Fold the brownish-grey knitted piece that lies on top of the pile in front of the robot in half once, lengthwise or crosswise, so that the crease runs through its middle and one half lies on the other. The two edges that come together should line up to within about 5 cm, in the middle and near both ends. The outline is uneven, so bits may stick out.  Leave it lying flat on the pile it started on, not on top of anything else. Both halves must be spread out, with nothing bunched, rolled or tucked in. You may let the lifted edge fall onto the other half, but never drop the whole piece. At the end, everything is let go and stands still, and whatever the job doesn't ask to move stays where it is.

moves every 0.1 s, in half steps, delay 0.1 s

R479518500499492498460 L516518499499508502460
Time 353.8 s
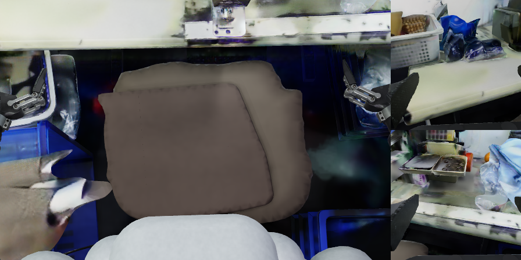C578 R584726334475524594597500525101e593738177 L416726331522526594597503476100e410739173

R461534501498484494460 L534534501497514505460
R450550500494478493460e546468501 L540550501495518506460
R446552499494476493466e552464506 L544554502495520506467e451462498
R448554499494478495478 L542554500493520506478e449462503
R448552499496480495489 L543556498493520504489
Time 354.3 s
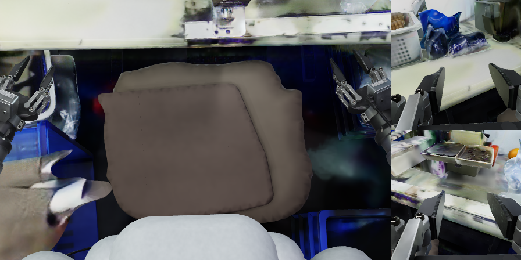C578 R574733334463526589592496539050e600733177 L424733332532527591593507464048e404734173

R446552499496478493500 L544552500495518504500
R444552500496478493500 L544554502495518506500
R467534501497486497500 L530534502497512505500
R465534500498486499500 L527534500497512503500
R452540502496482495500 L540540501497516505500
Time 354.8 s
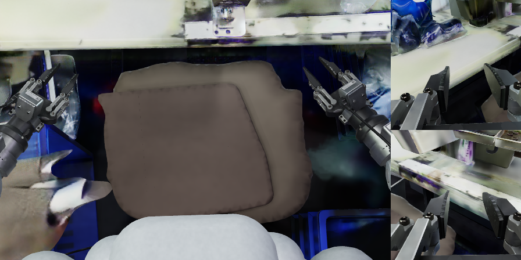C578 R561746334449531580583492556040e608731183 L435746331545533583586510449038e397731177

R444550500496480493500 L544552502495518506500
R465530502499486496500 L530532502497512503500
R465534500497486497500 L528534502497512503500
R452542502496480495500 L540542501497518505500
R444548500496476495500 L544550500495520506500
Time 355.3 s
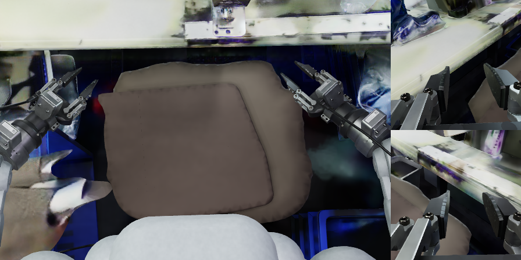C578 R549755334439536570572490568040e613731191 L445756331555538575577512438038e391730183

R447550503496476493500 L544550502495520506500
R446550501496476493500 L544550502496522507500
R452542502496480493500 L540544501495520506500
R452544502496478493500 L538544503495520506500
R448546501496472493500 L542548502496524507500
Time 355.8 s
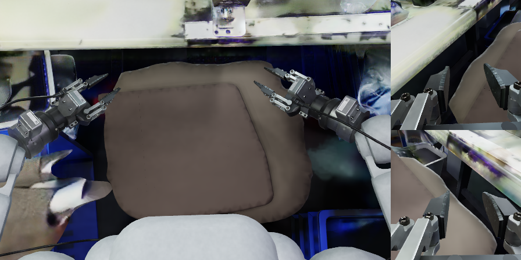C578 R535767334428542555556489582040e617732206 L456768331565544562564513424038e386731194

R464536504498480494500 L530536504497518505500
R464534504498478492500 L530534504496520507500
R452542500495470491500 L538542501495526510500
R452540506495468491500 L537542504495528510500
R458536506495470491500 L533538505496526507500
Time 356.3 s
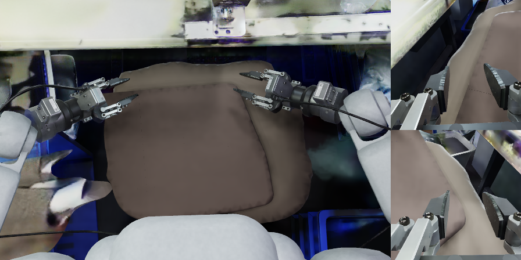C578 R523778333420549534533488594040e617736222 L466779330574551545545513412038e383733208

R477522507498482494500 L518522505497516505500
R481518506498482494500 L516518504497516505500
R479522500496476493500 L517522501496520507500
R481514506498482494500 L514518506497516505500
R485514506498482494500 L512512505497516505500
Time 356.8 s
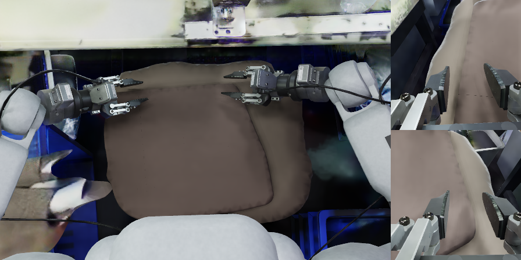C578 R516784333418555515511490599040e613738238 L472785330577556529527512405038e383735221

R485514500496480495500 L511512503497518505500
R489510505498484494500 L510510505497516505500
R493510504498488494500 L507510504497512505500
R490508503499488496500 L507508504499510502500
R488510501499488496500e498486536 L509510502499510502500
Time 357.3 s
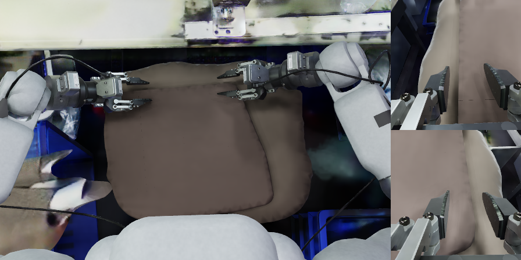C578 R513787333420559502496491600040e609739248 L474788330578560517514510401038e385736231

R490510501497490497500e501482537 L507512502499508502500
R497508503499494498500 L505506503
hold
hold
hold
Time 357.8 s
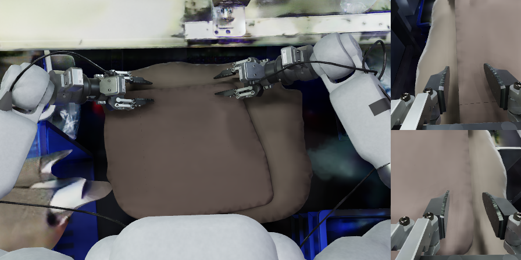C578 R512788334421561497490492599040e609737254 L475789330578561513509509401038e386737234

hold
R499504502 L500504500
R499508504 L500508500
R499510504 L500510500
R501510504 L500510500
R501512504e507488510 L500512500
R501514502e509486510 L501516502
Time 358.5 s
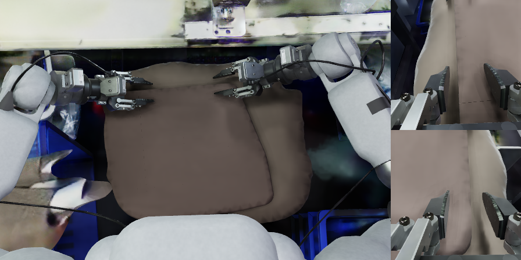C578 R511790334420560497490492599040e608737254 L475791330578561513509510401038e387738234

R502514501 L500514500
R501512502 L500512500
R501514504 L499514502e497496505
R501512502 L500514500e497496505
R501514502 L496514499
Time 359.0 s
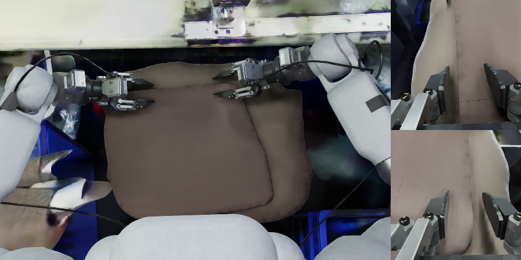C578 R511793335420560497490492599040e609736256 L476794330578561513509510401038e387738235

R500500500 L500500500
R500500500 L500500500500500500500
hold
hold
R500502500500500500461 L498504499500500500462
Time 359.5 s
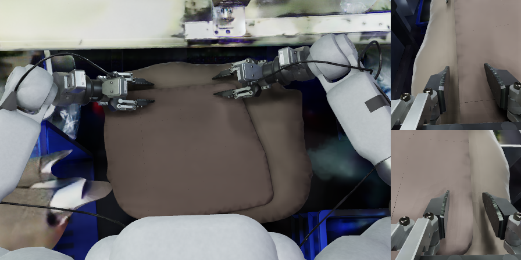C578 R511793335420560497490492599040e608736256 L476794330578561513508510401038e387738235

R500504500500500500461 L498504499500500500462
R501504502500500500473 L498504499498500501474
R502504499500500500492 L499506498498500501491
R502502501500500500492 L499504498500500500491
R502502501500500500492e507492504 L499502498500500500491
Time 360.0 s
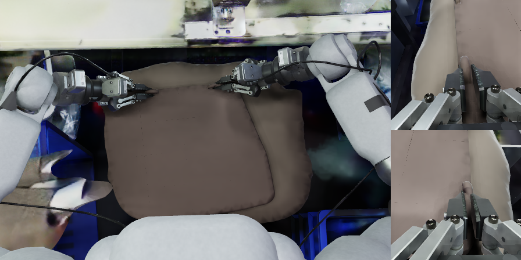C578 R511794335420560497490492599009e608736256 L476795330579561513509510401009e387738235

Re507492504
hold
hold
hold
R502478499 L500478500
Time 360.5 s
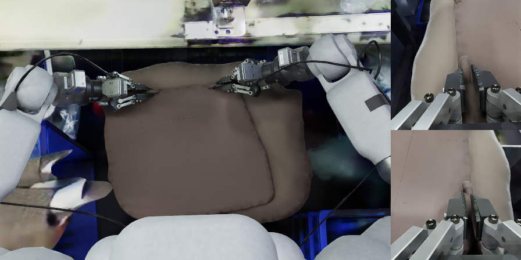C578 R511794335420560496490492599009e609735256 L476795330579560513509510401009e387738235

R502456499 L501456498499498502491
R506424498 L503424497
R507404496502498499492 L507402496
R514394490 L512394490
R518392482 L514392485
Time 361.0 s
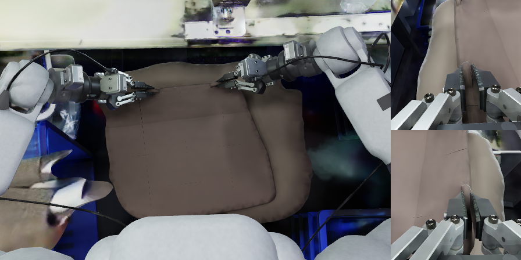C578 R512779332420560495489494599009e614730255 L477780328578562512510508401009e383734234

R523404470e550446479 L522400477
R527412463504502499492e554440472 L524408470
R526434461 L524426470
R522450462502502499492 L521446471502504501491
R513476480 L510470485
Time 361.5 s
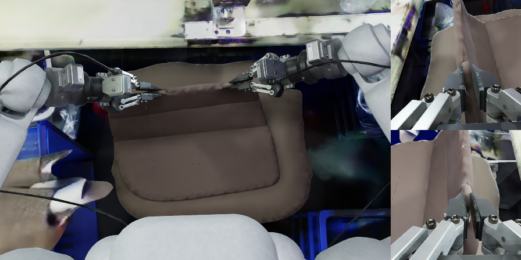C578 R518758324421561497490492599009e624719250 L483760320578562512509508401009e379729233

R505492494 L502484499e492488500
L497494505e494490500
L499496504
L499496504
L499496504
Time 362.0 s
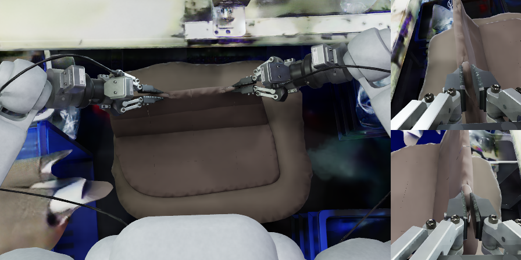C578 R519756322421561497490492599009e627716247 L484757318578562511507509401009e378727232

L499496504
L499498504
L499498502
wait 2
R503490474 L501488477
R505480446 L504478449
R506486429 L505484432504500499491
R505496426504500499492 L504496428506500500491
R506500427506500500492 L504500428
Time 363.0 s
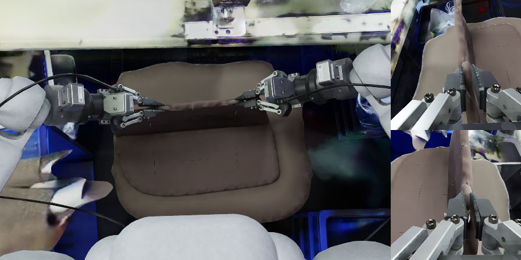C578 R520753312420560498491491599010e632709239 L485754309578561513508511401009e374723225

R506510427506498500492 L504508430504500501491e474448435
R506520427506498498492 L506518429507500502491e476442432
R506524427504500499492 L504524428505500503491
R507532431504500499492 L505530432506500500491
R505540432504500499492 L504538434506500500491
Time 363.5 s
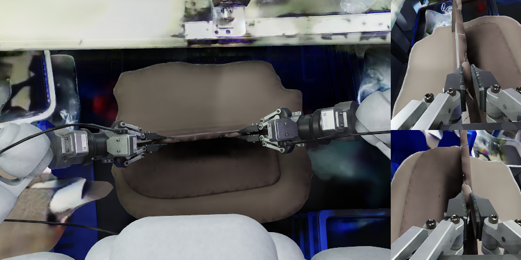C578 R521755297420560502492485598010e639690227 L486757293578561516508517402009e369713210

R505544434504500499492 L504540434504500501491
R506548436504498501492 L505546438504500501491
R507556439504500501492 L506550442504500501491
R506554444504502501492 L504550444504498501491
R504558451504500501492 L503554453504498501491
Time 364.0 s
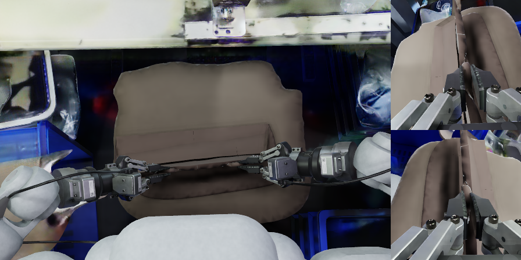C578 R523767281420559507491476597009e640671227 L488768278577560522507526404009e371705193

R504564457504500501492 L503560460504500499491
R504558463504502501492 L502558466504498499491
R502550472 L501554475504498499491
R501546483500502500492 L501546483
R501538489502502501492 L499540490502498499491
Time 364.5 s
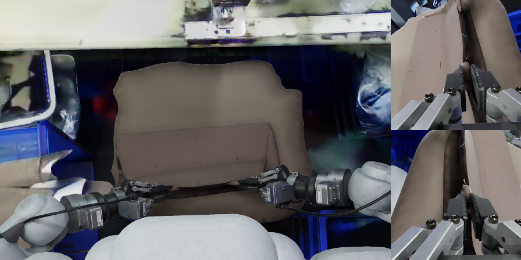C578 R523780273420559510491470595009e640676227 L488781270577559525507532405009e374705185

R502530491 L500530494
R502524493500500500492 L499524496
R501518498502500499492 L499520498502498501491
R499516498 L498518501
R501518496501502502492 L499518498
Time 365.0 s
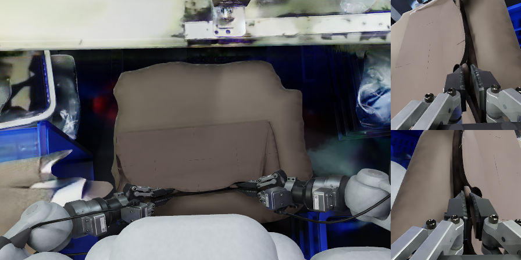C578 R523786272419558512491468594009e640682225 L489788268577558527507534406009e376708183

R501518496 L498518499
R501518498 L498518501502500499491
R499514498 L498514501
R501508498 L498508501
L498504501
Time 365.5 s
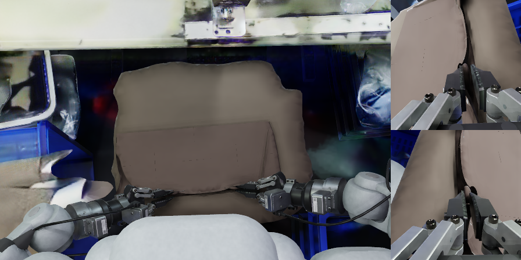C578 R523790271419557513491467594009e639685224 L488791268577558528507535407009e377709183

hold
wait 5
R500502500500500500530 L498502501500498500529
R500502500500500500530 L498502501500498500529
R498500499500500500524 L501500502500500500523
R495496497501500502507 L503496503500500500507
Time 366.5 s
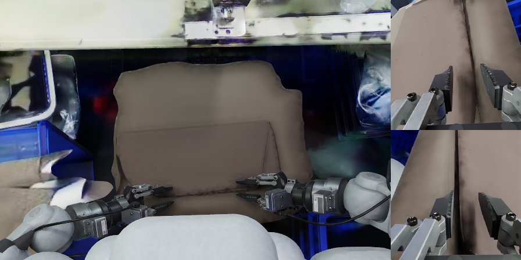C578 R524791271419558513492467594031e639685224 L488792268576558528507535407030e377709182

R495496497 L502496501
R497498497 L504496499
L504498499
hold
R508482500 L491480498
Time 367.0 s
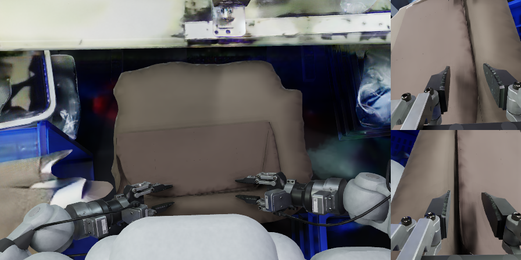C578 R524790271419557513492467594038e639683225 L488792268576558528508535407037e377708182

R519464501 L481462499
R543444504 L458444498
R559432508 L439432493
R577434506 L421432492
R583434507 L412436491
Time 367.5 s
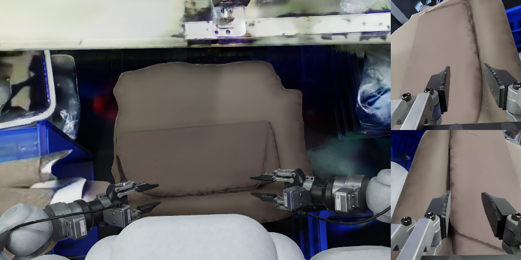C578 R534777272419556513492467594038e638664229 L479778267577557528508535406037e373693181

R578448508 L418448497
R567458509 L429458500
R537478506 L461478501
R516496506 L484496503
L496502499
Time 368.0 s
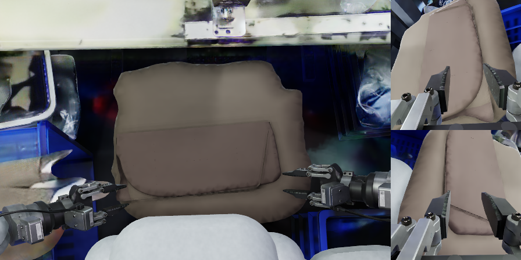C578 R548767273419557513491467594038e632642233 L464768266577558528508535407037e379682169

R501500504
R501500504
R501500504
hold
hold
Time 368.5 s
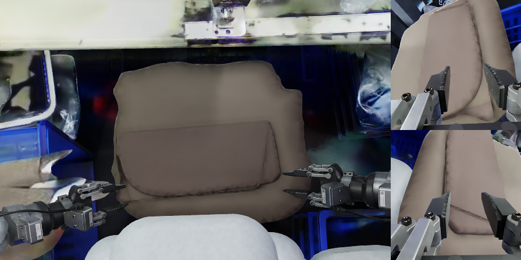C578 R548767273419557513492467594038e632642233 L464768266576558528507535407037e379682169

hold
hold
hold
hold
hold
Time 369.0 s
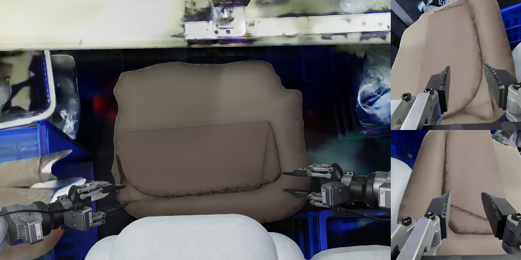C578 R548767273419557513492467594038e632642233 L464768266576558528507535407037e379682169

hold
hold
hold
hold
hold
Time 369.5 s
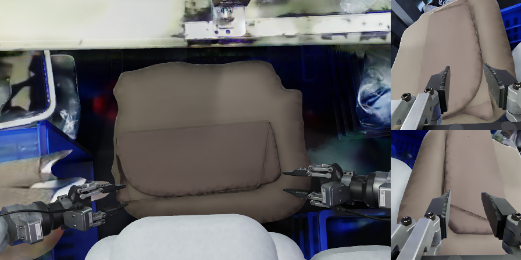C578 R548767273419557513492467594038e632642233 L464768266576558528507535407037e379682169

done
